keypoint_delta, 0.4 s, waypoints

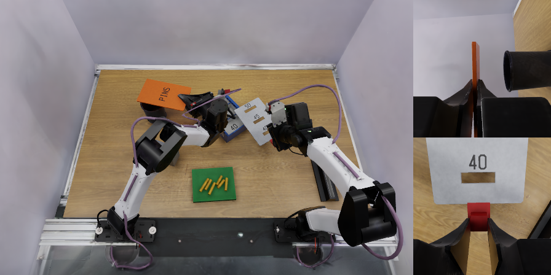R 247 869 470, -22 80 55, 87 -9 48, 22. L -98 821 636, -60 1 80, -4 100 -4, 4. Camera 979, -1 87 49, 100 1 0

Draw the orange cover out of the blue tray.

R484518469506500496466504480 L380466562459496461457505460
